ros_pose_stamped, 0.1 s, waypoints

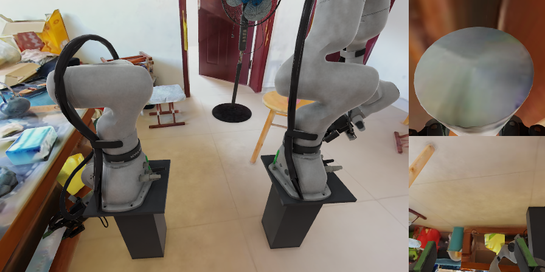R 214 -488 318, 21 64 -74, -98 18 -12, 91. L -74 652 64, -62 71 -32, 7 -36 -93, 52. Camera -524 66 847, 82 -5 -57, -6 -100 0
right_pose: {position: {x: 0.2143, y: -0.4885, z: 0.3182}, orientation: {x: -0.614, y: 0.702, z: 0.186, w: 0.309}}
right_gripper: {position: 0.0908}
left_pose: {position: {x: -0.0739, y: 0.6522, z: 0.0645}, orientation: {x: -0.783, y: -0.215, z: 0.255, w: 0.525}}
left_gripper: {position: 0.0524}

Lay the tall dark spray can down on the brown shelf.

right_pose: {position: {x: 0.2053, y: -0.5576, z: 0.3282}, orientation: {x: -0.574, y: 0.739, z: 0.197, w: 0.292}}
right_gripper: {position: 0.0907}
left_pose: {position: {x: -0.1104, y: 0.6566, z: 0.0469}, orientation: {x: -0.787, y: -0.208, z: 0.272, w: 0.513}}
left_gripper: {position: 0.0117}
